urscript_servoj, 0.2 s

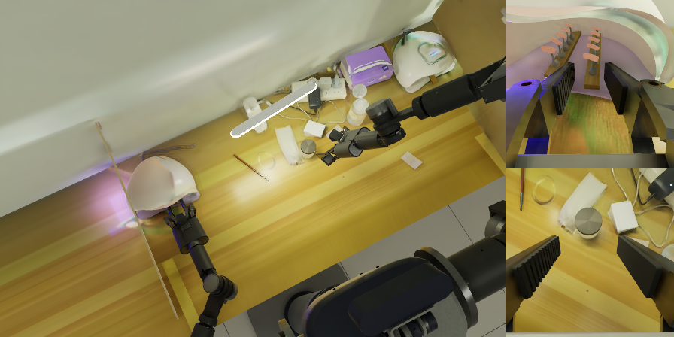R joints 30 87 -54 -102 84 25 73, 468 -201 125, 37 20 -91, 48 -88 0, 64. L joints 86 79 -44 -95 49 54 -70, 543 300 24, 91 6 -42, 6 -100 -1, 35. Camera 133 202 1429, 27 -12 -95, -43 -90 -1
servoj([0.5316, 1.5192, -0.9403, -1.7848, 1.4715, 0.4334, 1.2710]) # right
rq_move(37) # right
servoj([1.5055, 1.3819, -0.7642, -1.6667, 0.8532, 0.9416, -1.2186]) # left
rq_move(136) # left

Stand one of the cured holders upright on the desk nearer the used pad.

servoj([0.5244, 1.5224, -0.9374, -1.7898, 1.4391, 0.4387, 1.3065]) # right
rq_move(31) # right
servoj([1.5061, 1.3842, -0.7659, -1.6692, 0.8517, 0.9415, -1.2136]) # left
rq_move(197) # left
